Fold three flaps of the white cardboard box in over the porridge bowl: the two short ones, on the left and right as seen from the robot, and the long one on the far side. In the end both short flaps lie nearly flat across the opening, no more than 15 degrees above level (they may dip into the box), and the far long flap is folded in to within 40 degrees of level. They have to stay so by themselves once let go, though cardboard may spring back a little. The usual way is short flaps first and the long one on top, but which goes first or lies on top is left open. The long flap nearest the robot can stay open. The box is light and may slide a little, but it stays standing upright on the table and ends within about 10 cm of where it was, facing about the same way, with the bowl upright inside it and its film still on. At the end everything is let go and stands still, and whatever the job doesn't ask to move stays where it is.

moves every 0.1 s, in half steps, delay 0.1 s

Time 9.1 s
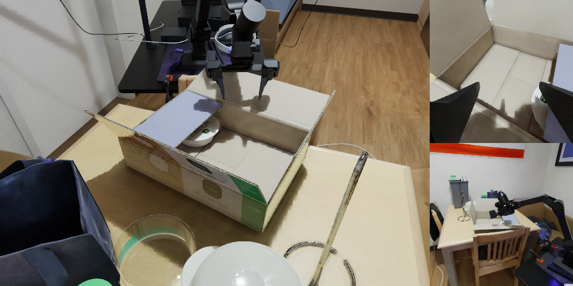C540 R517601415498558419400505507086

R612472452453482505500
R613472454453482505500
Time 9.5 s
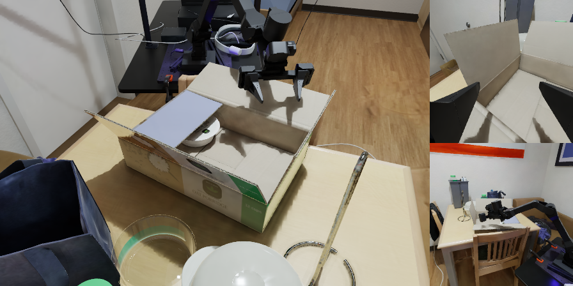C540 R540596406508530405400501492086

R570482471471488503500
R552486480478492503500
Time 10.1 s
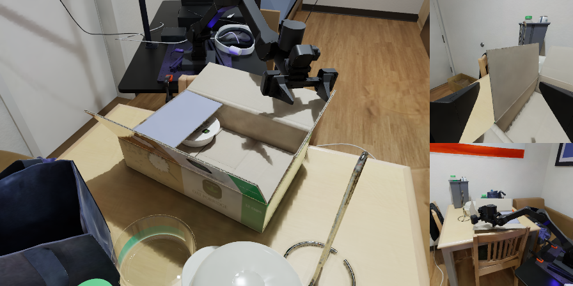C540 R553594400515510402401496484086

hold
R501504487
R504506473
R506508458
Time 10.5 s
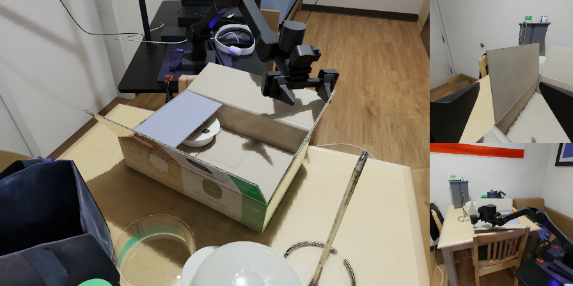C540 R553594399515510402401496484086

R505512449
R490500466504504502500
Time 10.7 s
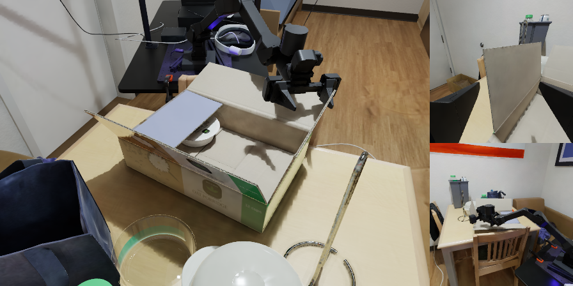C540 R554595394515510402401497484086

R477488491505508504500
R456480512511512505500
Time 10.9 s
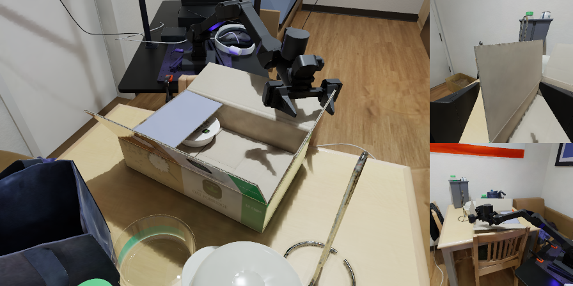C540 R553596391515512402401496485086

R439474523514514507500
R421482533524514511500
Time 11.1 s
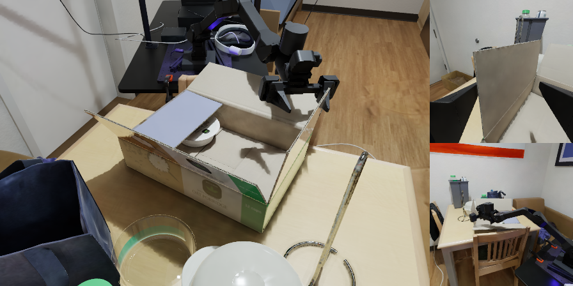C540 R550594392511515402401495488086

R411492539531516511500
R406516543538518504500
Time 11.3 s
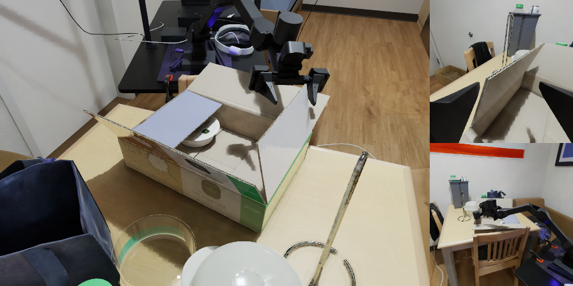C540 R541591396504525403401491493086

R405532541542520499500
R411550532543522496500
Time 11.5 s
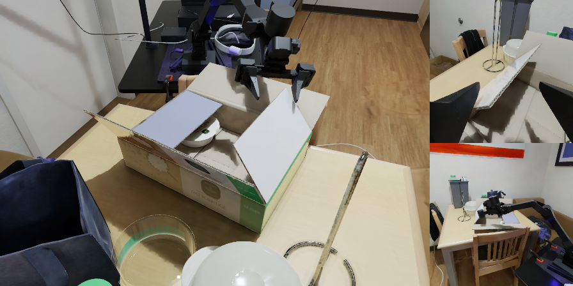C540 R534591399499534406401490497086

R417562523543522496500
R438568507533520495500
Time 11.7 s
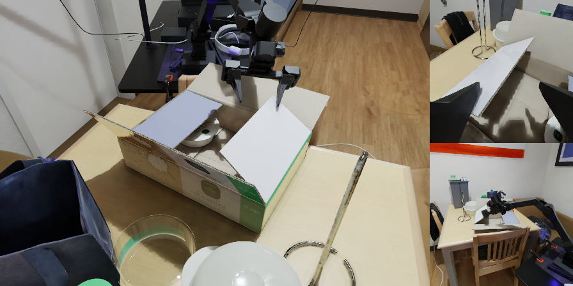C540 R522597403491551414401491505086

R456572498526516495500
R476572497518510498500
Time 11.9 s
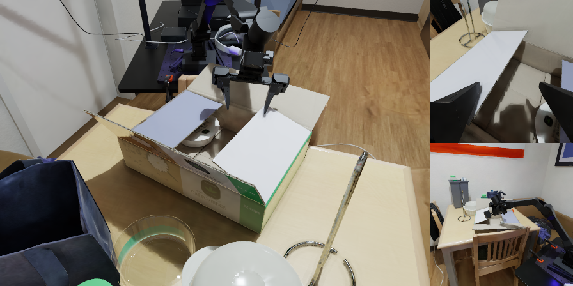C540 R516604404486560421401492511086

R488562496509506499500
R488526496
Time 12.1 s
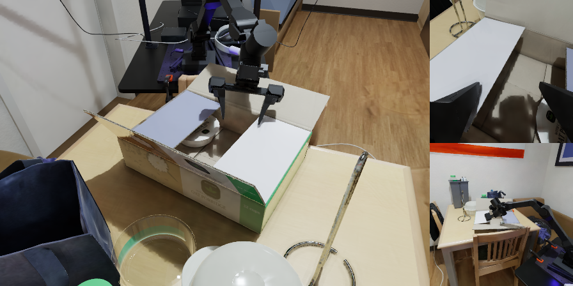C540 R514611404484564425401492514086

R482496498497500499500
R465460494490496499500
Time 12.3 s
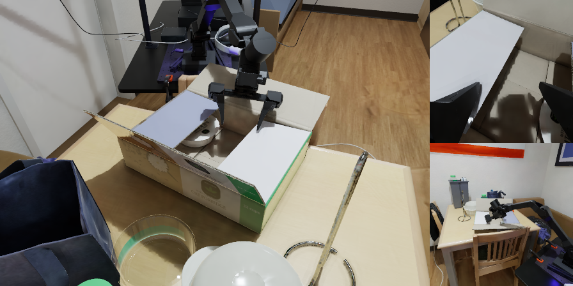C540 R513613403483565426401492515086

R457438493484494498500
R436446490480492499500
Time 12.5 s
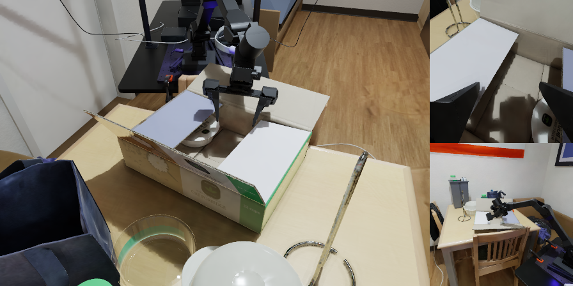C540 R509609403485562423401493514086

R420458488477492498500
R400476487477490498500
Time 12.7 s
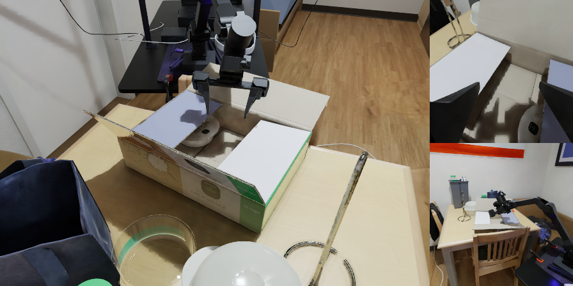C540 R502603401487556418401495512086

R392476485474490498500
R389474484473488499500
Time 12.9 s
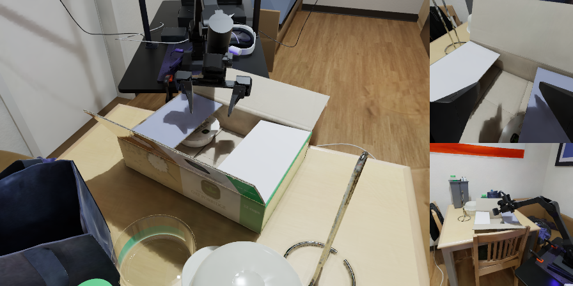C540 R492601400491549414400497509086

R386476484473490499500
R386474484472490497500
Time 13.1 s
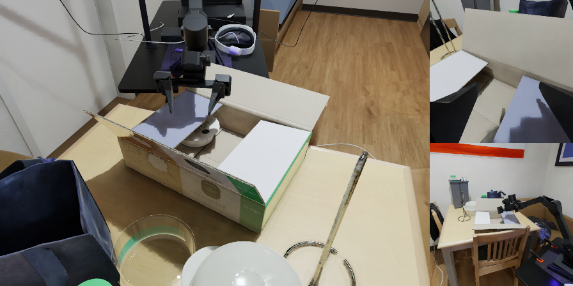C540 R480599398494541409400499506086

R389476484472488497500
R387478485473488499500
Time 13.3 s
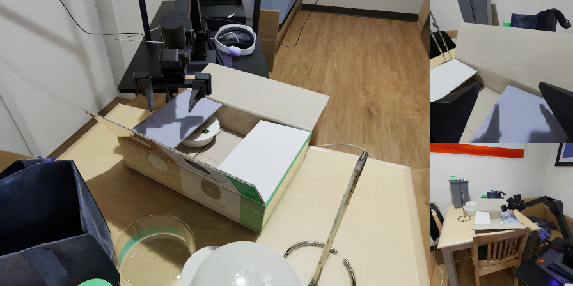C540 R472597397497534406400500503086

R391476483473488499500
R402476486476492499500
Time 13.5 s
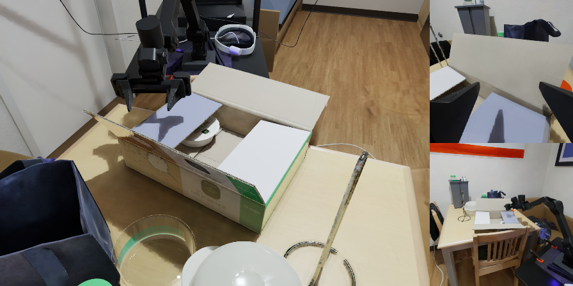C540 R457594395502523403400502499086

R412478486480492499500
R436484490484494498500
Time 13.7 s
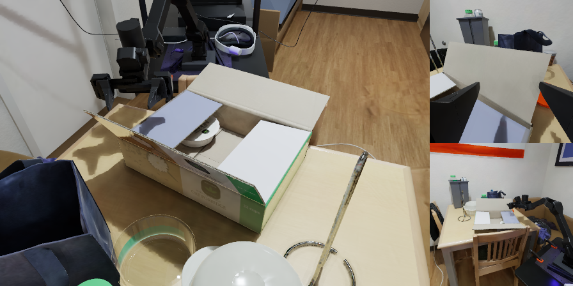C540 R449592393504516401400502496086

R450488492487496499500
R474494498493498500500
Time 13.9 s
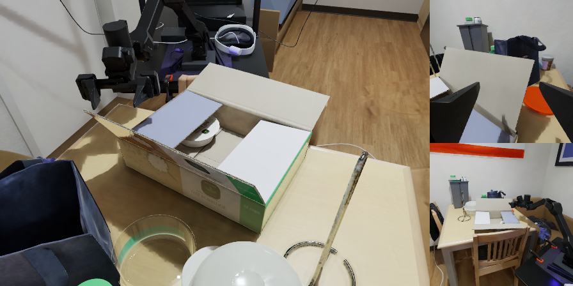C540 R442591392507510401400503494086

R492498498
hold
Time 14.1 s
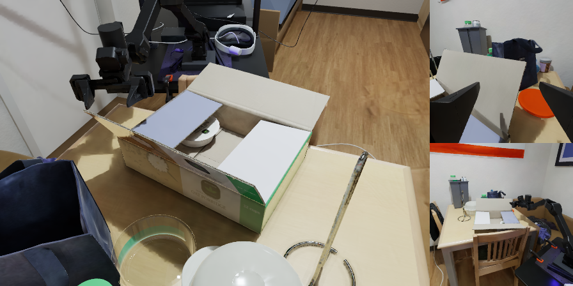C540 R438590392507507400400503494086

hold
hold
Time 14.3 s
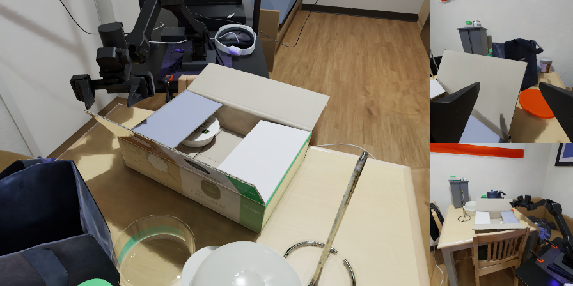C540 R439590392507507400400503493086

hold
R501500487
R503500472
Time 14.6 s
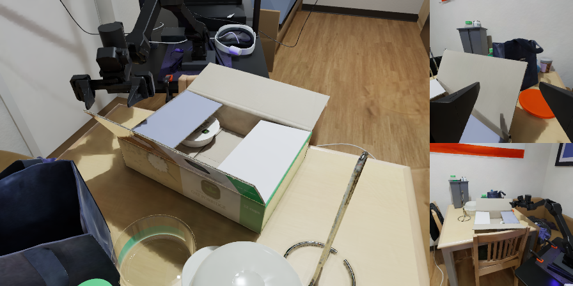C540 R439590392507507401400503493086

R504502455
R501502444
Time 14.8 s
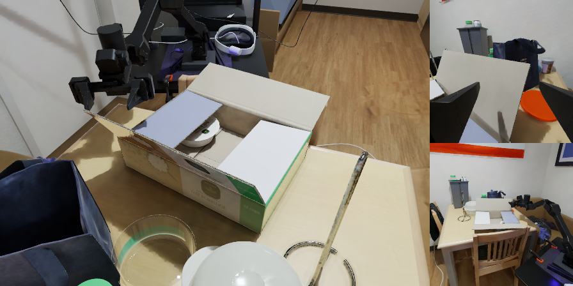C540 R439590388508507401400503492086

R507498452
R516498466500498500500
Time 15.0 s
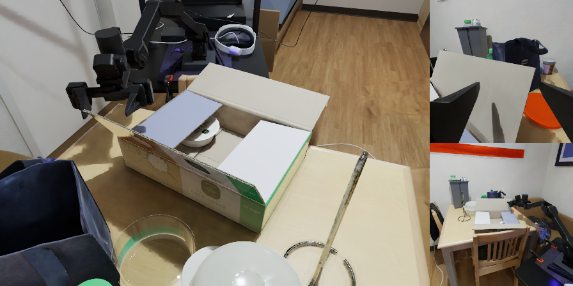C540 R439591384508507401400503493086

R523494487503496493500
R529488500504496488500
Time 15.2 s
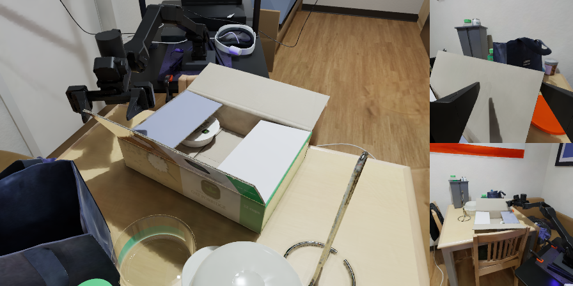C540 R441591380508507401400503492086

R526476521508498468500
R529470536512500453500
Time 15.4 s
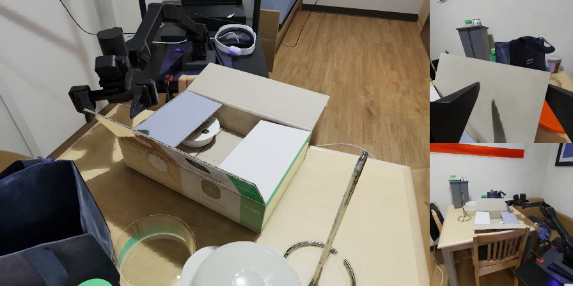C540 R443590380509509401401510492086

R531470544516502444500
R528478546520504444500
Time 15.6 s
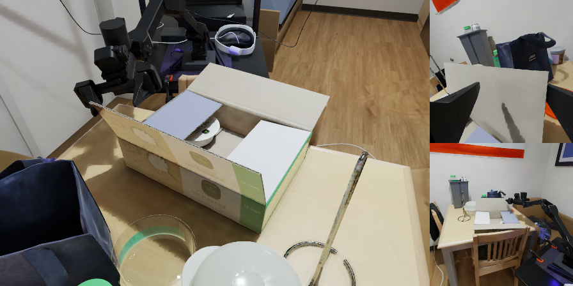C540 R446586384510512401404527494086

R528490546526504445500
R529500548528504444500
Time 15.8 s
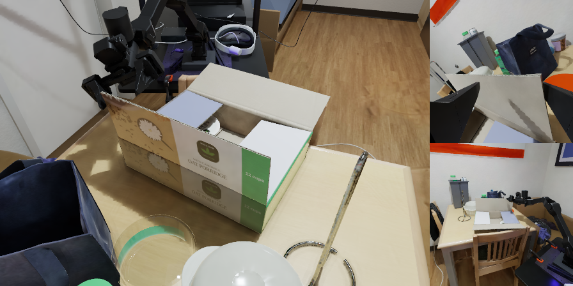C540 R448584389510517402411545499086

R531512547530506451500
R531522547532504457500
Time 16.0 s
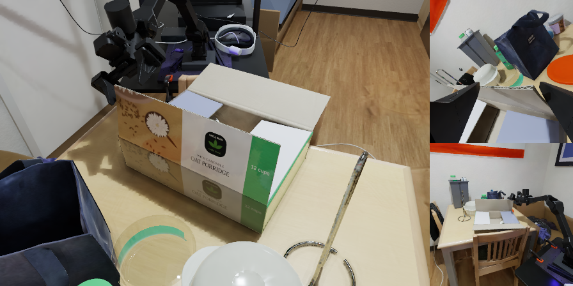C540 R450584394511524404421561506086

R532536546532500476500
R534550545535496491500
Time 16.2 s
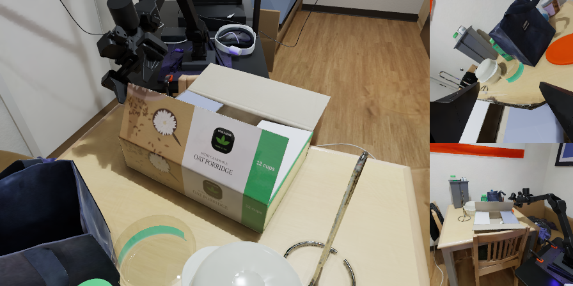C540 R453586398513533407429569515086

R536558541535490510500
R534562537535486520500
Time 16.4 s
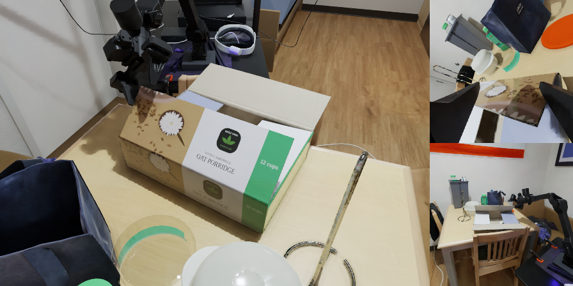C540 R455590402515541410431569520086

R528560527527486523500
R519560521520488520500
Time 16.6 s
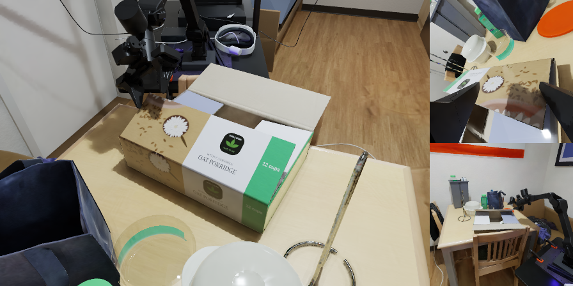C540 R460597406517555418424560525086

R512544514514490515500
R508530512509494511500
